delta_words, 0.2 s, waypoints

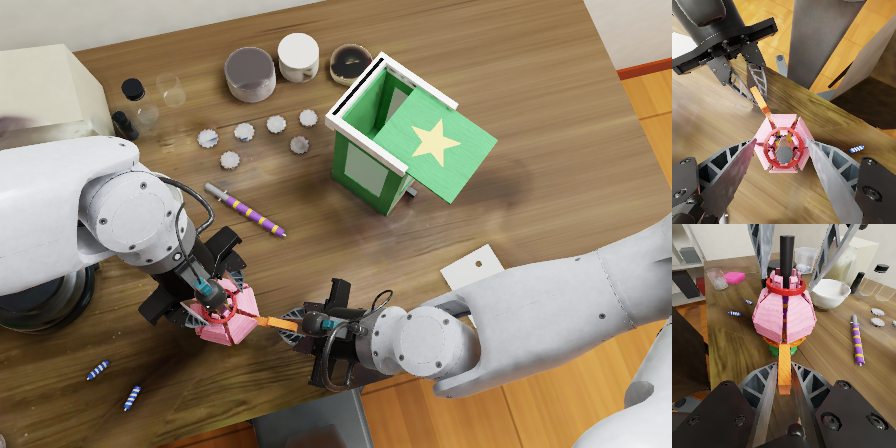R -44 778 76, -76 63 18, 23 0 97, 13. L -127 722 100, 28 92 -28, -68 -2 -74, 58. Camera 870, 4 96 28, 100 -4 0

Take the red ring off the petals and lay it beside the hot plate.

R tipaway 0 close 13 L down 5 near 1 tipaway 0 close 4
